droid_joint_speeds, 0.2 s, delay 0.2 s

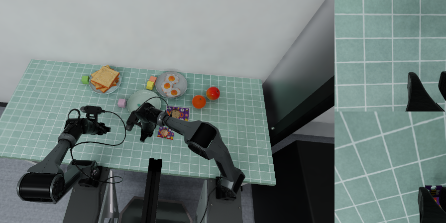R joints 60 123 -94 0 67 -13, 208 66 49, -1 -1 -100, 96 -28 0, 18. L joints 3 59 -23 -6 39 7, 194 300 81, 34 0 -94, -1 -100 0, 28. Camera -153 -37 979, 46 3 -89, 9 -100 2

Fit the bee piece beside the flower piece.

[-0.25, -0.16, 0.26, -0.02, -0.09, -0.40, 0.84, 0.00, 0.00, 0.00, 0.00, 0.00, 0.00, 0.72]
